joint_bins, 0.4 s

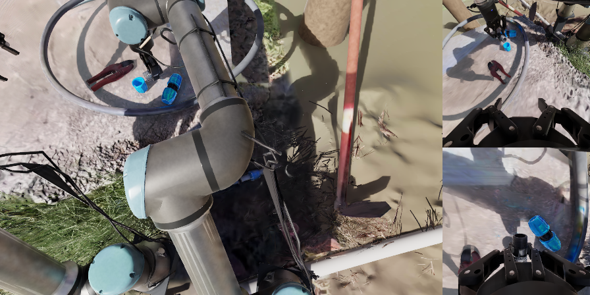R joints 120 -43 37 -82 -85 -104, 606 313 426, -7 6 -100, -72 -69 1, 39. L joints 131 -62 49 -72 -110 -48, 471 681 561, 14 -32 -94, -99 -2 -14, 88. Camera 100 -105 1033, 39 18 -90, 20 -97 -11

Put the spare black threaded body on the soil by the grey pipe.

128 128 126 130 128 128 0 128 128 128 128 128 128 255
